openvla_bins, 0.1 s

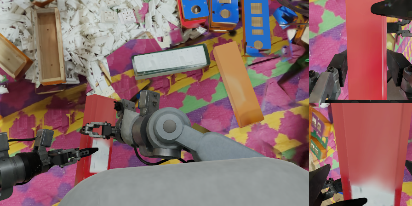R -155 84 1029, -63 10 77, 77 20 60, 101. L -170 124 1013, 75 -14 64, 63 -10 -77, 47. Camera 1201, 0 -22 -97

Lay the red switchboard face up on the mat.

128 128 128 127 128 128 255 128 128 128 128 128 128 11
